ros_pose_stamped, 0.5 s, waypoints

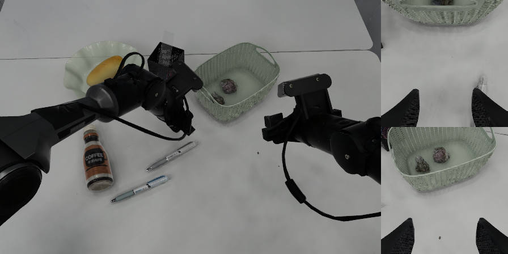R 352 -194 178, 66 20 -73, 29 -96 0, 53. L 412 16 89, 31 -25 -92, -75 -66 -8, 45. Camera 22 -14 695, 51 0 -86, 1 -100 0
right_pose: {position: {x: 0.3518, y: -0.1943, z: 0.1779}, orientation: {x: -0.919, y: -0.138, z: -0.366, w: 0.055}}
right_gripper: {position: 0.0534}
left_pose: {position: {x: 0.4122, y: 0.0165, z: 0.0890}, orientation: {x: 0.888, y: -0.412, z: 0.199, w: 0.048}}
left_gripper: {position: 0.0455}

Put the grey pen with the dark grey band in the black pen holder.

right_pose: {position: {x: 0.3518, y: -0.1942, z: 0.1779}, orientation: {x: -0.919, y: -0.139, z: -0.366, w: 0.056}}
right_gripper: {position: 0.0535}
left_pose: {position: {x: 0.3769, y: -0.0034, z: 0.0641}, orientation: {x: 0.875, y: -0.475, z: 0.084, w: 0.041}}
left_gripper: {position: 0.0460}
